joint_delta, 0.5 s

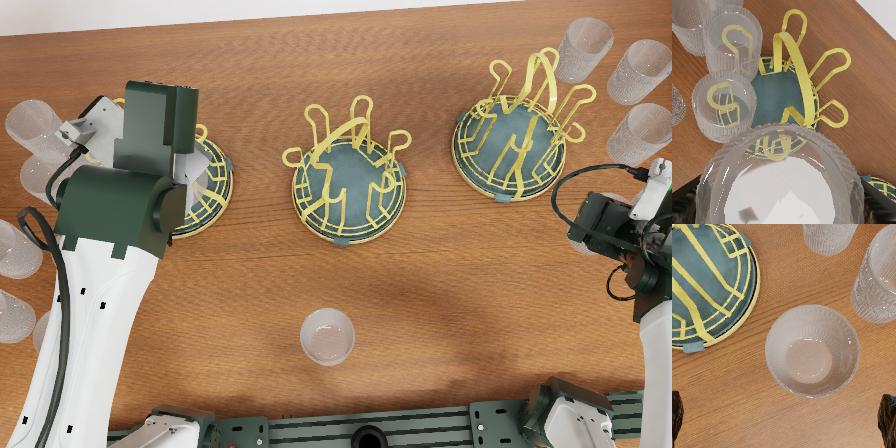R joints -25 58 44 -38 -4 2, 256 -355 175, 58 -20 -79, -41 -91 -7, 93. L joints -14 78 83 -64 -26 -53, 325 245 292, 56 31 -77, 67 -71 20, 68. Camera 15 32 903, 34 0 -94, -6 -100 -2

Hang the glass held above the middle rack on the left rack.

R488518456534533473501 L492506474508461478459
